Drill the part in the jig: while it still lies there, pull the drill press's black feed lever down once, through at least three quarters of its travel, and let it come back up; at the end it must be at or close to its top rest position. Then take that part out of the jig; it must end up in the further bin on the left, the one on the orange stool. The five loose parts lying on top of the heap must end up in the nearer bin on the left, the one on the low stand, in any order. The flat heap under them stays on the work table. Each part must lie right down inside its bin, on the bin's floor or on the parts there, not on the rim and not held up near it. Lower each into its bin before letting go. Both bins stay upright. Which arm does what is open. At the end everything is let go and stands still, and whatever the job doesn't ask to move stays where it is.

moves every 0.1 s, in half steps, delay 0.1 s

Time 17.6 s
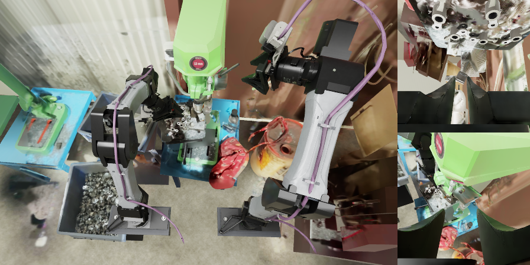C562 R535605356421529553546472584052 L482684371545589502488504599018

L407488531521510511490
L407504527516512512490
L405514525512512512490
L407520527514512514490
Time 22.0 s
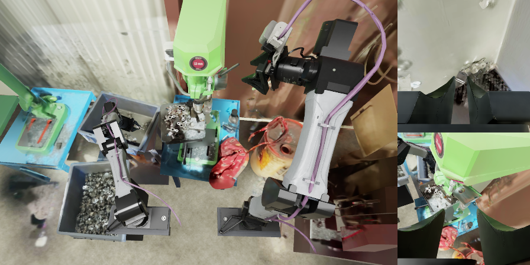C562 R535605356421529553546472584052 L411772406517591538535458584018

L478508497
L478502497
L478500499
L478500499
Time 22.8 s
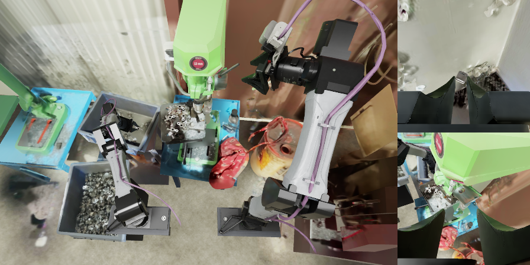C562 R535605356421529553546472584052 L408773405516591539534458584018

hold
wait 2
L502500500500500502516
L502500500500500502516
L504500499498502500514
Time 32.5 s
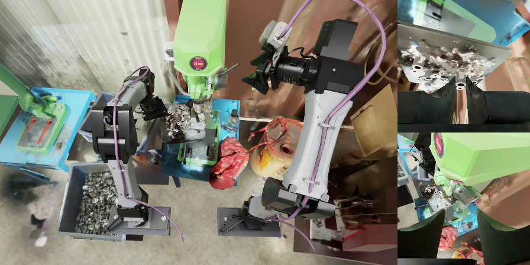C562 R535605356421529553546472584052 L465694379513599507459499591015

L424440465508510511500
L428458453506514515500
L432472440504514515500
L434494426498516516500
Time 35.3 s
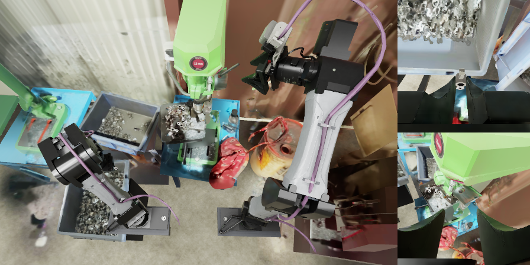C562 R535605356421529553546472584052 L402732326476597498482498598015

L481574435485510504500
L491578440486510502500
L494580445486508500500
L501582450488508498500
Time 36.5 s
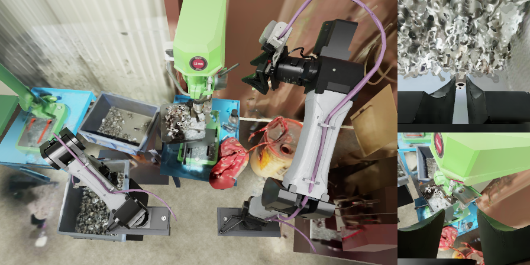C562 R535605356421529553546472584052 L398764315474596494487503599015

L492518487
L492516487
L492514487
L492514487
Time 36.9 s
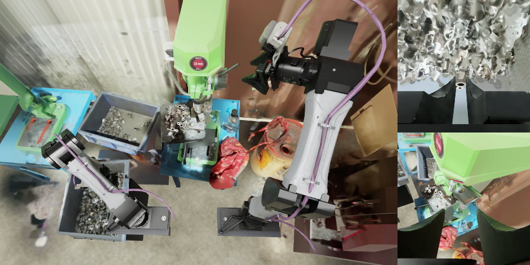C562 R535605356421529553546472584052 L397767315474596494487503599015

L492514487
L494508487
L494502487
L494498489
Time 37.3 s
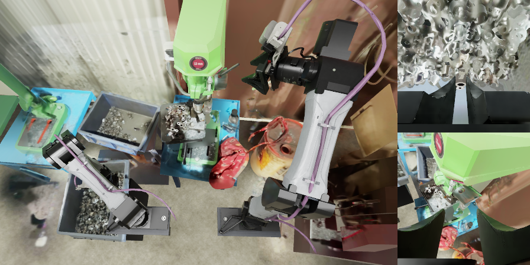C562 R535605356421529553546472584052 L397770315474596494487503599015

L494498489
L493498491
L494498489
L496498489
L497498492
L501498494
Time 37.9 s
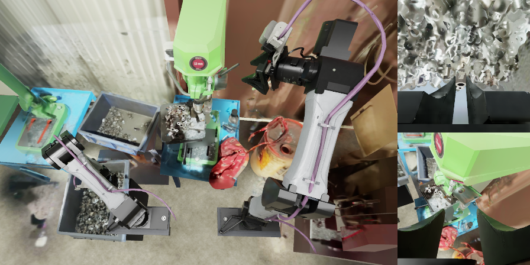C562 R535605356421529553546472584052 L396770314473596493487504599015

L503498496
L504498499
L504498499
L504498499
L504498499
hold
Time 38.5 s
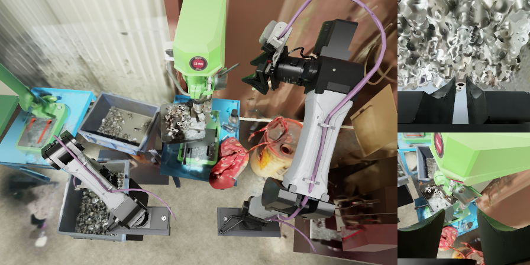C562 R535605356421529553546472584052 L396770313473596492488505599015

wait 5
L497498504
L497498504
L497498504
L497498504
L497498504
L497498504502500500516
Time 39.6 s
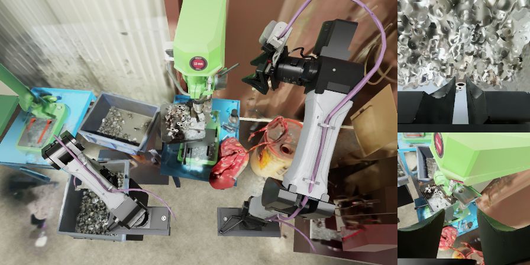C562 R535605356421529553546472584052 L396770313473596492488505599015

L497498504502500500516
L498498502502500500511
hold
hold
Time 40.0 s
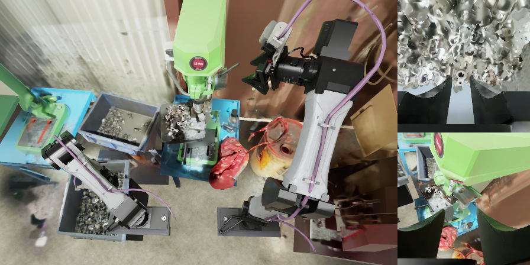C562 R535605356421529553546472584052 L396770313473596492488505599030

hold
L502474502
L503450505
L505414507
L506392511
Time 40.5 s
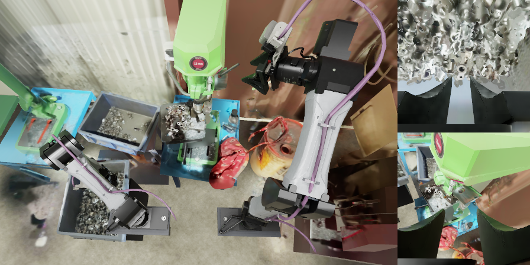C562 R535605356421529553546472584052 L396764313473596492488505599030

L517380519502502498500
L526376528
L548386543505504495500
L563396554507506491500
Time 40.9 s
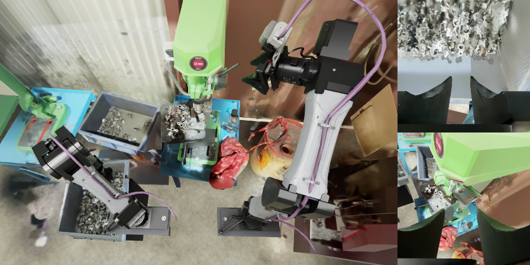C562 R535605356421529553546472584052 L399743315474596492489505599030

L579414566508506487500
L586424579511506483500
L583424595512506484500
L582422601514506484500
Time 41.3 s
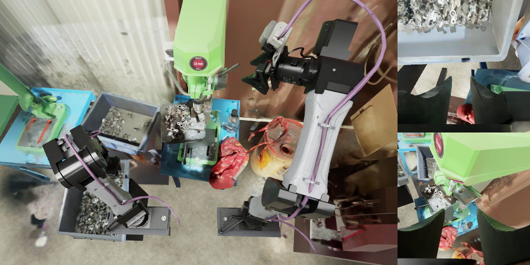C562 R535605356421529553546472584052 L413728322482598493497506600030

L586420601515504482500
L591420598515504482500
L593420596515504480505
L595420597513504480505
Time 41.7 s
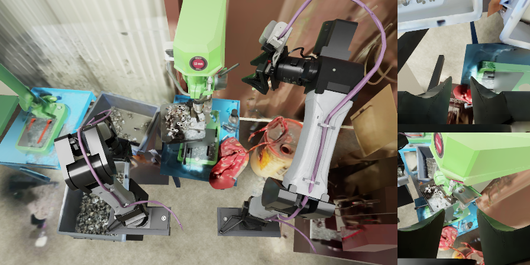C562 R535605356421529553546472584052 L428715335490599498505503600031

L590424590511504479500
L585430583511504481500
L577444570509502483500
L574454561507502483500
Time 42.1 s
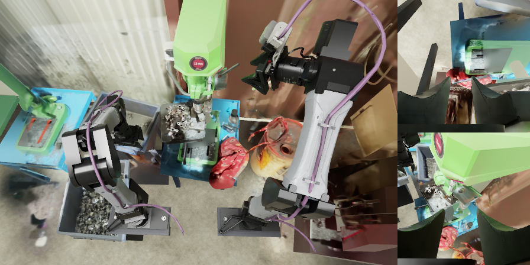C562 R535605356421529553546472584052 L441702347498600504511497599034

L575466555502502484500
L577474552500502484500
L582484548498502486500
L581488544496502485500
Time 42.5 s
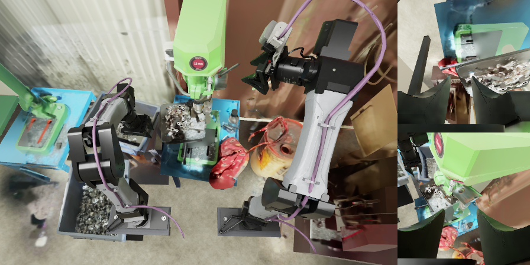C562 R535605356421529553546472584052 L452695355504600508514492599034

L560496533496500489500
L553500528495500491500
L551504524495498493500
L555504526497500493500
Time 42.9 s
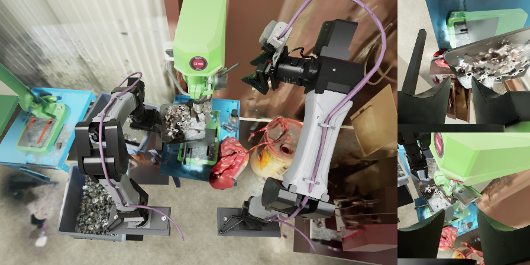C562 R535605356421529553546472584052 L461693359508599508515490598034

L545506521495500493500
L538506520495498493500
L534508519495498495500
L534508515495500495500
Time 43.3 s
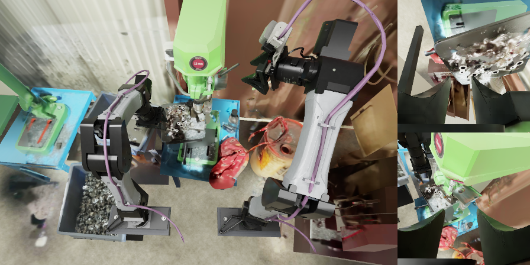C562 R535605356421529553546472584052 L466692362510599509516490598034

L532508515495500495500
L529508512495500495500
L529510512495500495500
L529510512495500495500
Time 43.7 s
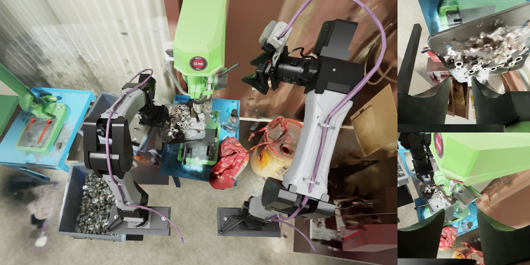C562 R535605356421529553546472584052 L469692363511599509516489598034

L525510512495500495500
L519510511494500497500
L515510508494500497500
L515510508494500497500
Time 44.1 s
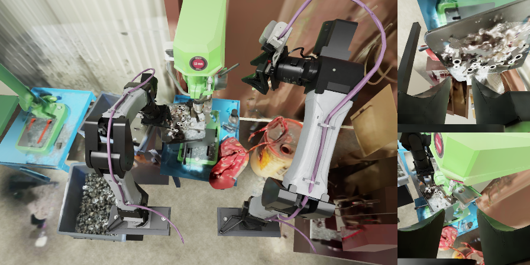C562 R535605356421529553546472584052 L471691363512599509516489598034

L513512506494500497500
L513512506494500497500
L512510504
L508504503
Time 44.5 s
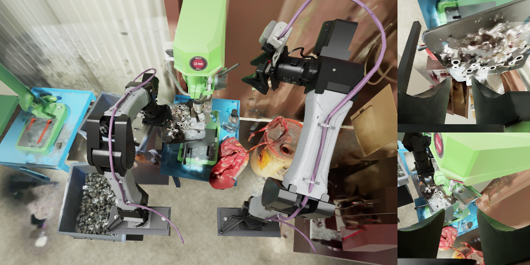C562 R535605356421529553546472584052 L472693364512599508516490598034

L504500503
hold
hold
hold
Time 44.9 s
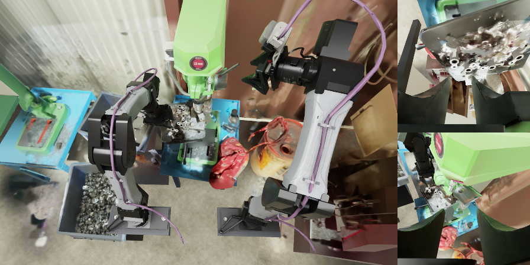C562 R535605356421529553546472584052 L473693364513599507515491598034

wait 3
L500512498496502501500
L499522496492502501500
L499534494490500501500
L497534492490500501500
L497530493492500501500
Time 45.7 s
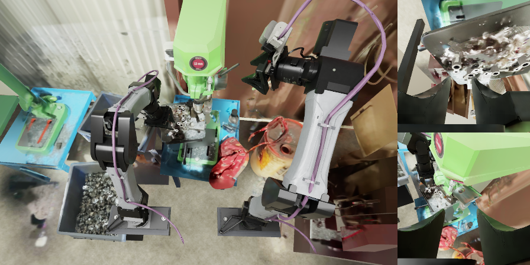C562 R535605356421529553546472584052 L473696364513599502515496599034

L497526492492500501500
L497524492492500501500
L497522493494500501500
L497520493
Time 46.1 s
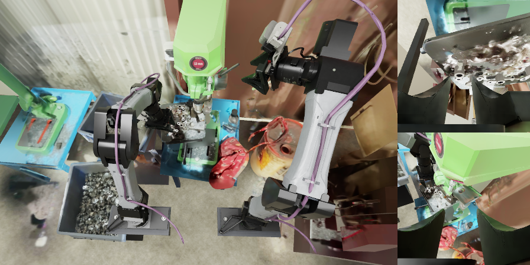C562 R535605356421529553546472584052 L473700363512599498516500599034

L497518493494500501500
L497520492494500501500
L497518495
L497510495
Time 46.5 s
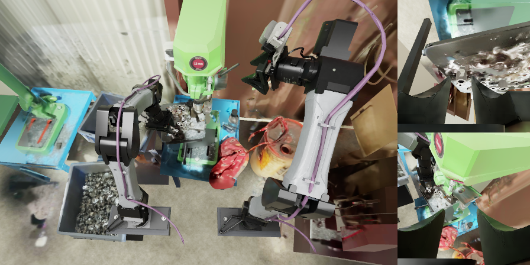C562 R535605356421529553546472584052 L473703362512599495516503599034

L498504498
L498504498
L498504498
L498504498
L497504495
L497504495
L497504495
L497504495
L497504495
L499504496
L499504496
L499502496
L499502496
hold
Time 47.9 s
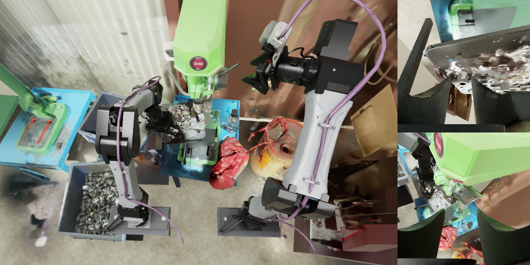C562 R535605356421529553546472584052 L473704362512599494515504599034

hold
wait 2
L500498502500500500494
L500498502500500500494
L500498502500500500489
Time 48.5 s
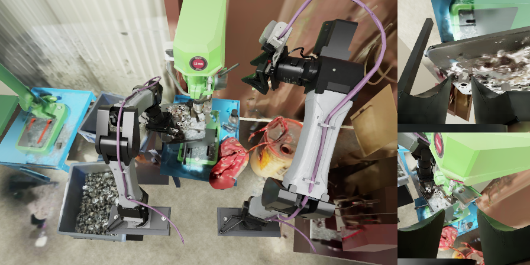C562 R535605356421529553546472584052 L473704361512599494515505599031

L500498502500500500489
L500498502500500500489
L500498502500500500489
L501498504502500500491
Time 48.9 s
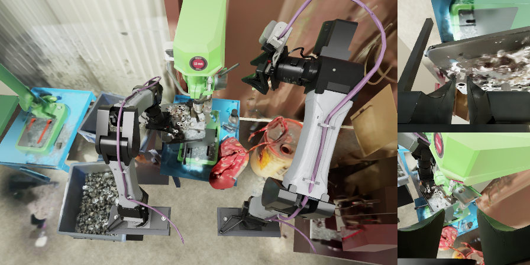C562 R535605356421529553546472584052 L473704361512599494515505599016

L501498504502500500492
L499498504500500500495
L500498502500500500495
L494476511508498499504
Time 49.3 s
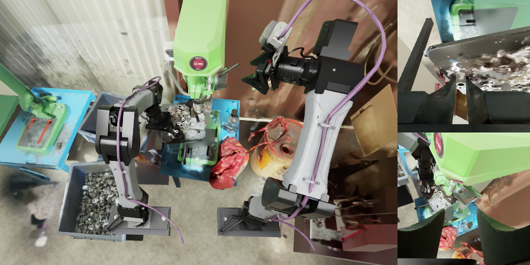C562 R535605356421529553546472584052 L473704361512599494515505599015

L488454516516496498500
L473428518522494499500
L457402518526492500500
L439404503522492503500
L431418488513494506500
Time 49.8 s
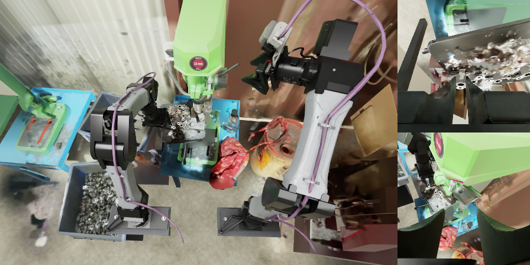C562 R535605356421529553546472584052 L469696363512599501512498599015

L427442475509496509500
L426456467508496513500
L428472455506498515500
L430488437502498516500
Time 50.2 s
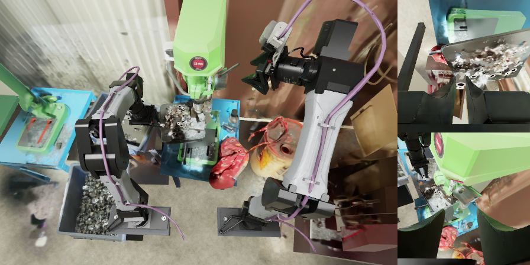C562 R535605356421529553546472584052 L458689360509599505507495600015

L431506431498498516500
L431514433498498516500
L434522438498498514500
L436528442500498514500
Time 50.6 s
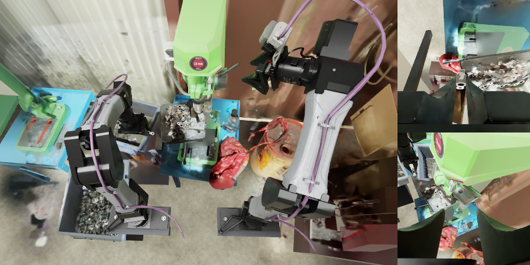C562 R535605356421529553546472584052 L450690351504600502504498600015

L440534443500498514500
L442536441500498514500
L444538441498500514500
L444540441498500514500
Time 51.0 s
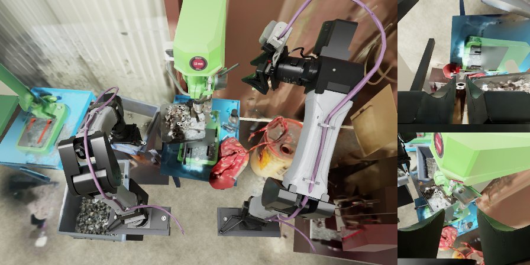C562 R535605356421529553546472584052 L440698342498600501500499600015

L444542443498500514500
L444542441498500514500
L446540442496500514500
L446540440496500514500
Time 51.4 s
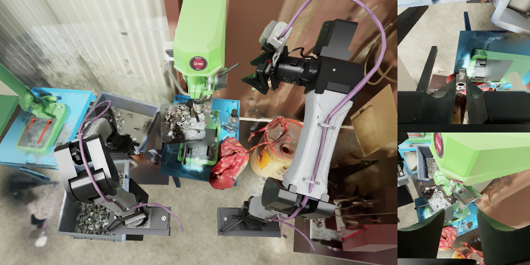C562 R535605356421529553546472584052 L431706335493600500497499600015

L446540442496500514500
L446542440496500514500
L446542440496500514500
L449546436494500513500
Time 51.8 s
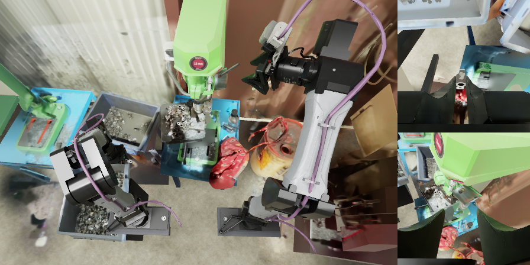C562 R535605356421529553546472584052 L423714328488599500494499600015

L451548434490500511500
L453552433488502510500
L455554431489502508500
L458554429487502508500
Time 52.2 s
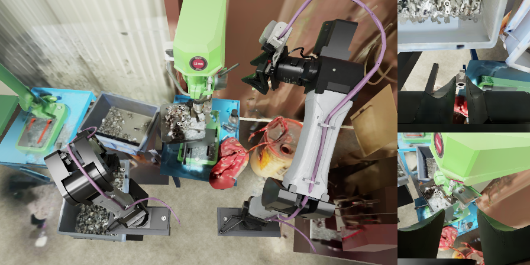C562 R535605356421529553546472584052 L414720322482598501491498600015

L460554429487502508500
L461556432487502508500
L467560433487502506500
L471564435487502504500
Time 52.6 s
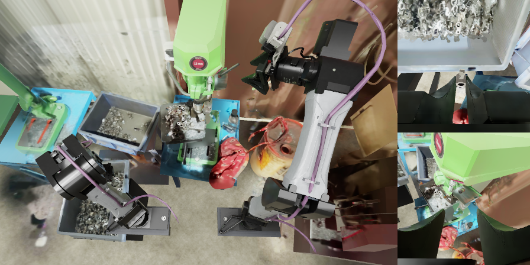C562 R535605356421529553546472584052 L405730314476597498488499599015

L476570440488502502500
L482572443490502503500
L491576448490502501500
L497576453488502498500
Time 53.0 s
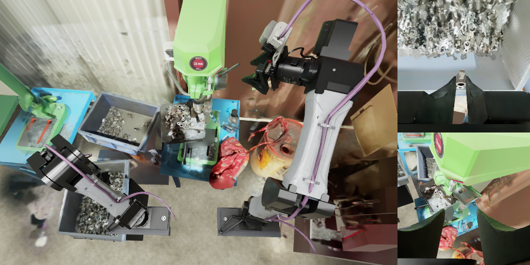C562 R535605356421529553546472584052 L398742308472596497487499599015

L502580460490502497500
L501576468492502499500
L497550477494502499500
L494542485494502501500
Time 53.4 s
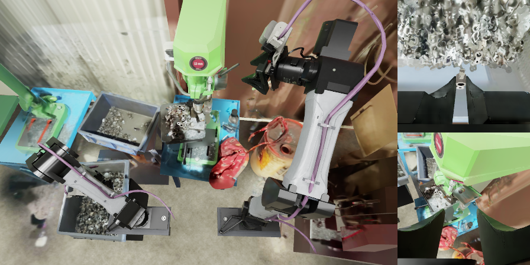C562 R535605356421529553546472584052 L399755303474596494487502599015

L483538493
L487542492
L494532487
L492526487
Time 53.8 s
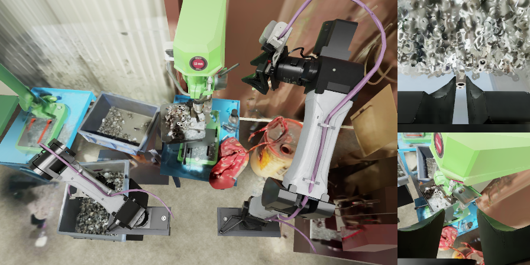C562 R535605356421529553546472584052 L398762303474596494487503599015

L490522488
L489520490
L492518489
L492516489
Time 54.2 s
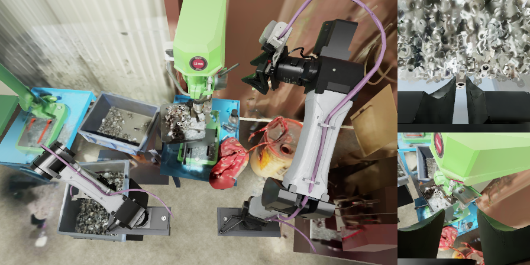C562 R535605356421529553546472584052 L398766303474596494487503599015

L489516490
L491516491
L493510491
L494504489
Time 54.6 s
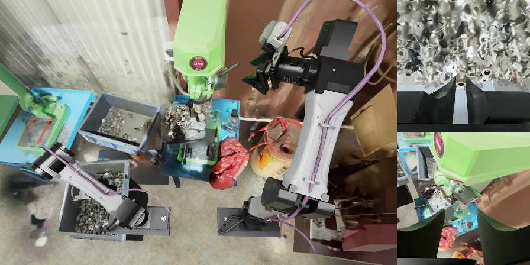C562 R535605356421529553546472584052 L398769302474596494488503599015

L493502491
L493500491
L493500491
L493500491
L493500491
L497500493
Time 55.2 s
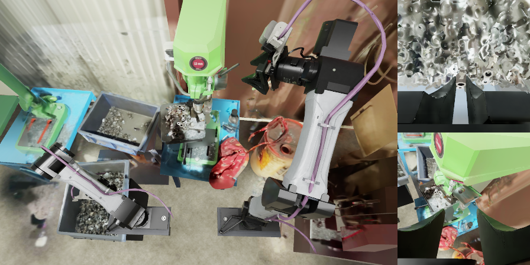C562 R535605356421529553546472584052 L397769302473596493487503599015

hold
hold
hold
hold
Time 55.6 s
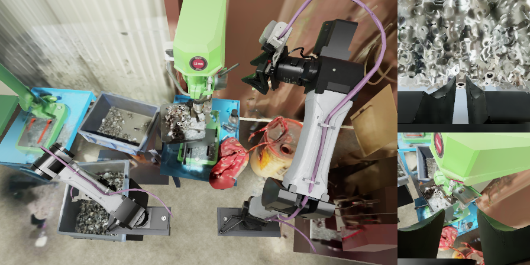C562 R535605356421529553546472584052 L397769301473596493488504599015

L502500500500500498516
L502500500500500498516
L502500500500500498511
hold
